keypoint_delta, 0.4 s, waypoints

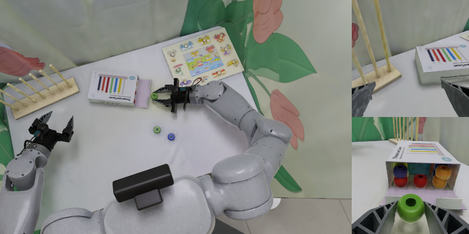R -81 1155 391, -95 30 8, 9 0 100, 28. L -409 1048 276, 19 46 87, 98 0 -21, 78. Camera 1195, 0 97 25, 100 0 0

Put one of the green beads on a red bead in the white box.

R471501519498489515497489492 L500500500
